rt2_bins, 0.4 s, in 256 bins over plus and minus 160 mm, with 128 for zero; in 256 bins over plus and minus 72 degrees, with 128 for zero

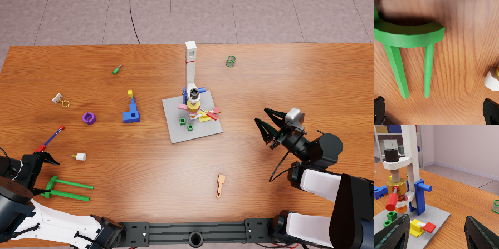R 326 -206 189, 73 68 -1, 68 -73 -2, 46. L 176 467 76, -5 -40 -92, 99 -13 1, 83. Camera 58 35 795, 37 -1 -93, -2 -100 1

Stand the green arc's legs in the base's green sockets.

0 128 128 127 128 128 128 125 128 128 129 129 127 128 21
